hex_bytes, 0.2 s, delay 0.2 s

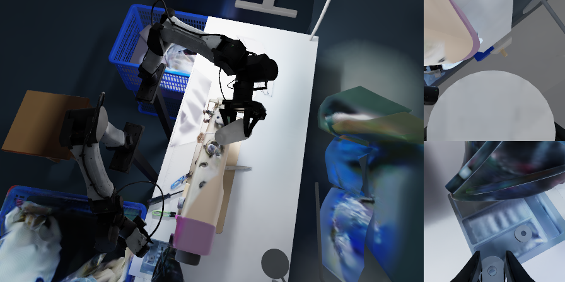R -220 1006 0, 54 72 -43, -63 1 -78, 19. L 76 736 305, -14 34 -93, 75 -58 -32, 63. Camera 1064, 0 94 35, 100 0 0

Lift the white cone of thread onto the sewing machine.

78981C8E68077F8805DFD7EE80B8037FA7EA80C96D
